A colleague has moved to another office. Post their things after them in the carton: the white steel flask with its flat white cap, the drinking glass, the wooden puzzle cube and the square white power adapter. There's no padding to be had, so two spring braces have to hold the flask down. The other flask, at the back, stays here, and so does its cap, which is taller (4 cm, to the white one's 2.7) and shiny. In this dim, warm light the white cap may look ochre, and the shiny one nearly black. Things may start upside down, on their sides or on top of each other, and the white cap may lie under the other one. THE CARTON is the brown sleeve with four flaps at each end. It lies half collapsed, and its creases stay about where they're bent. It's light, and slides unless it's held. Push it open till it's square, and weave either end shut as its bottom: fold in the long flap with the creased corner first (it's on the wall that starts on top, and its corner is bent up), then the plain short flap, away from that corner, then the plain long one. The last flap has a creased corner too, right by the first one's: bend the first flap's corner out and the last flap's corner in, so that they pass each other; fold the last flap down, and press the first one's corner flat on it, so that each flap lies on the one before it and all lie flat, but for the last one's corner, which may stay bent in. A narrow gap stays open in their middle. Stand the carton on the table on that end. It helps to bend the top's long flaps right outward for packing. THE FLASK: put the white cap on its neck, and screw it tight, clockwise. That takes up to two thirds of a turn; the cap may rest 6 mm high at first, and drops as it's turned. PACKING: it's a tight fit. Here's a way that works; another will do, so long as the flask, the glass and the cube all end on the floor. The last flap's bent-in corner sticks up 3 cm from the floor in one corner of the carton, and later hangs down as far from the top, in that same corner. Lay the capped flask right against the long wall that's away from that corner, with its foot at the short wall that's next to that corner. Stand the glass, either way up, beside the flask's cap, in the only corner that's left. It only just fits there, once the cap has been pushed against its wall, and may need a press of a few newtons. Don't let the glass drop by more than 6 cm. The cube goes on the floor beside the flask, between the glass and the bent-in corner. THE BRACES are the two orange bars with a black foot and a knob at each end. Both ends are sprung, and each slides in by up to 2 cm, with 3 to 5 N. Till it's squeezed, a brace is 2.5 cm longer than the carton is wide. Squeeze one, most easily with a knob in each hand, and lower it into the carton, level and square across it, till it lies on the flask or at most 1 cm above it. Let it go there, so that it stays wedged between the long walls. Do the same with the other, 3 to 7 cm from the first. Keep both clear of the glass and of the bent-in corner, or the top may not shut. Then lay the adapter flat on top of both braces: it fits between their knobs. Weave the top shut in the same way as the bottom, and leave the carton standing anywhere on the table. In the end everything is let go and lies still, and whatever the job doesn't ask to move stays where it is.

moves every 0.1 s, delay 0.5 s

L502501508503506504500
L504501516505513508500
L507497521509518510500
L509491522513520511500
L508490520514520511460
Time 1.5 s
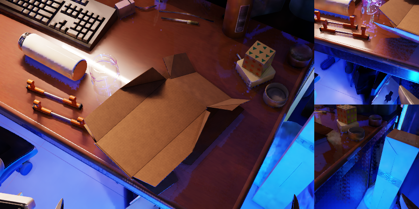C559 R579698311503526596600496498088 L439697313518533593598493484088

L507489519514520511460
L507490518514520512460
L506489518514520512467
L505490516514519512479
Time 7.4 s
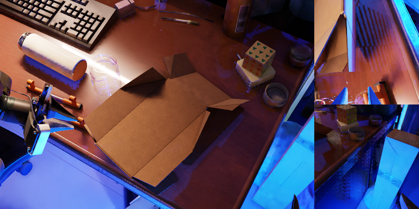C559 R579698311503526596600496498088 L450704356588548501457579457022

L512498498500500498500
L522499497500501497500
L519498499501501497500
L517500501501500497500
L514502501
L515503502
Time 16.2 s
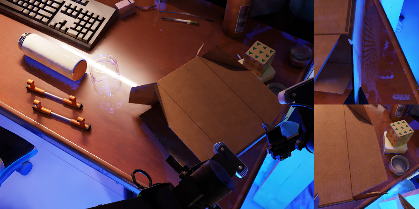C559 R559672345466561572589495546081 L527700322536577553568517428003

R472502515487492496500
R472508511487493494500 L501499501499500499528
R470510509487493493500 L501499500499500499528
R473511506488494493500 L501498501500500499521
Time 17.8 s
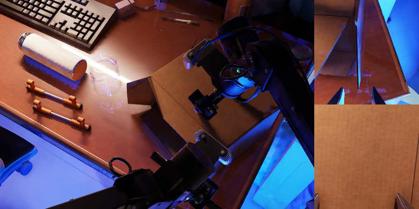C559 R527684363471591529573501569080 L521691320542579544572500430030

R511536482491500493500 L473485524499503495500
R512536482490500491500 L475486524499504495500
R512535482489500490500 L476485525500504495500
R513534481488500490500 L477484526500504495500
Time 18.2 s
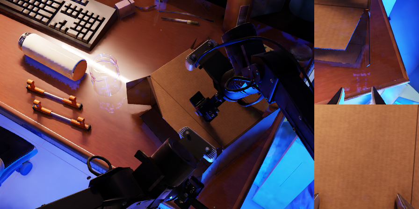C559 R527684363467587535573500569080 L513687320543580543573498431030

R513535481488500489500 L477485527500504495470
R513535480488500489500 L477488528499505495470
R513535480488500489500 L477490527499505495483
R513534480487500489500 L478490528499505495500
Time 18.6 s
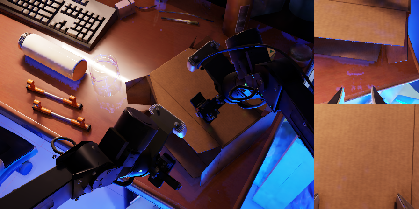C559 R526684364463584540572499569080 L502684329546580539573492432030

R513534480487500489500 L480490529499505495500
R513535480487500489500 L480491530499505495500
R513535480487500489500 L481494530499505495500
R513535480487500489500 L482496531499505495500
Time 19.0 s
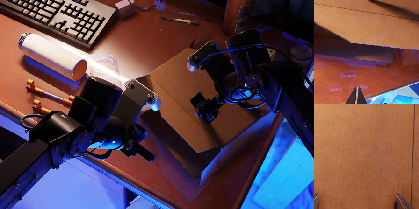C559 R526684364463584540572499569080 L492680340551578536571485431000

R513535480488500489500 L483497531499506495500
R513535480488500489500 L485501531500506495500
R513534480488500489500 L488505531500506495500
R514535480487500489500 L491506529499506495500
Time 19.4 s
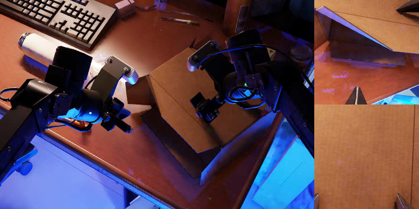C559 R526684364463584540572499569080 L484678351556577531569478431000

R514535480487500489500 L495502519500505496500
R513535480487500489500 L499504514501505496500
R513535480487500489500 L502504513502505497500
R513535480488500489500 L502506513502504497500
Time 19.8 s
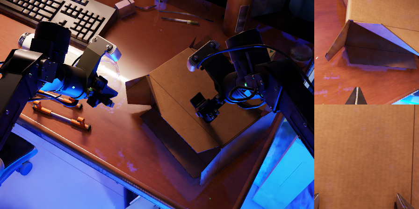C559 R526684364463584540572499569080 L477680364561575526565471430000

R514535480488500489500 L501505511501503497500
R514534480488500489500 L502501510502503497500
R513535480487500489500 L502500508502503497500
R513535480487500489500 L502500507502503498500
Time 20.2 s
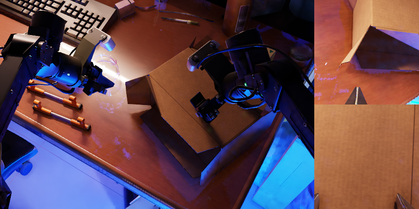C559 R526684364463584540572499569080 L475683372564574521561467428000

R514535480487500489500 L502500507502503498500
R514535480487500489500 L502500506502503498500
R514535480487500489500 L501499506502502497500
R513535480487500489500 L501497504503502497500
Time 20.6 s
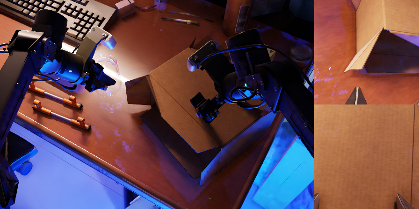C559 R526684364463584540572499569080 L475687375566573519559465428000

R513535480488500489500 L501495503503502498500
R514535480488500489500 L502494502503502498500
R514534480488500489500 L502494502503502498500
R514535480487500489500 L502495501503502498500
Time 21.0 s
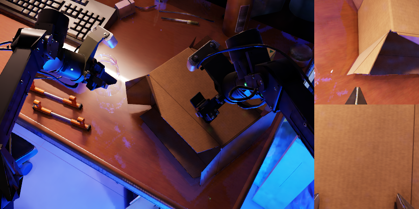C559 R526684364463584540572499569080 L475689377567573517558464427000

R514535480487500489500 L502495501503502498500
R513535480487500489500 L502495501503502498500
R514535480487500489500 L502494502503502499500
R514535480487500489500 L502494502503501499500
